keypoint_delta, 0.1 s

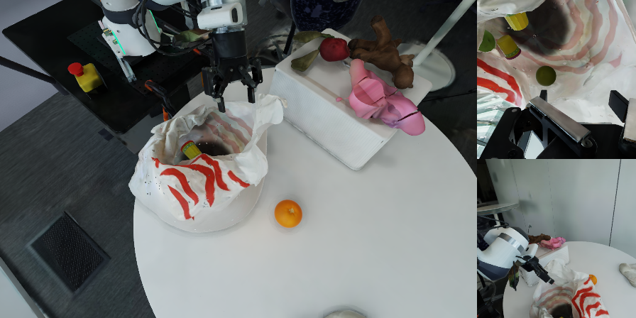R -3 432 364, 12 83 -55, 84 21 51, 83. Camera 614, 0 89 45, 100 0 0

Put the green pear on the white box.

R504521484504496498498495491
